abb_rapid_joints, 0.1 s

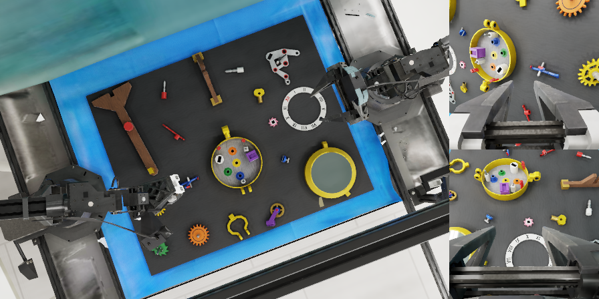R joints 6 -66 69 -7 32 8, -3 -248 202, -1 82 -57, 100 2 1, 56. L joints -17 -28 48 -1 36 67, -87 173 174, -16 -51 -84, -18 85 -49, 25. Camera -108 43 1361, 7 -2 -100, -35 -94 0
T_ROB_R: MoveAbsJ [5.7,-66.5,69.5,-7.0,31.9,8.1], vmax, fine, tool0;
T_ROB_R: g_MoveTo 56.4;
T_ROB_L: MoveAbsJ [-16.6,-27.5,48.4,-1.1,36.2,66.6], vmax, fine, tool0;
T_ROB_L: g_MoveTo 24.8;

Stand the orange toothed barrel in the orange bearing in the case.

T_ROB_R: MoveAbsJ [5.9,-66.5,69.5,-7.2,31.9,8.3], vmax, fine, tool0;
T_ROB_L: MoveAbsJ [-20.4,-20.5,41.6,-1.0,43.3,83.2], vmax, fine, tool0;
T_ROB_L: g_MoveTo 23.9;
